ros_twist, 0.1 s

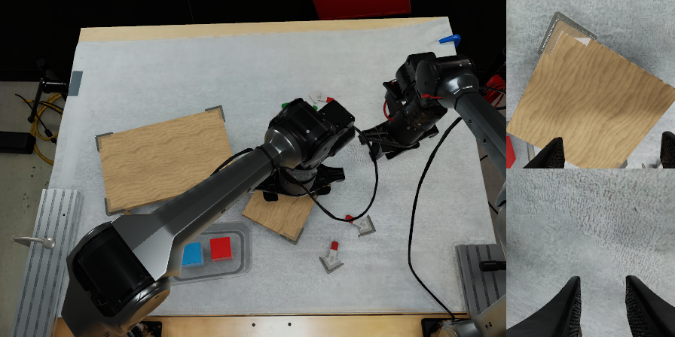R 341 -189 66, -16 25 -96, 20 -94 -28, 29. L 250 -9 108, -1 0 -100, 10 -99 0, 60. Camera 18 48 837, 36 2 -93, -1 -100 -2

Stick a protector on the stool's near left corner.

right_twist: {linear: {x: 0.054, y: -0.029, z: 0.002}, angular: {x: 0.11, y: 0.01, z: 0.16}}
right_gripper: {position: 0.029}
left_twist: {linear: {x: -0.126, y: -0.075, z: -0.027}, angular: {x: -0.04, y: -0.01, z: -0.36}}
left_gripper: {position: 0.060}
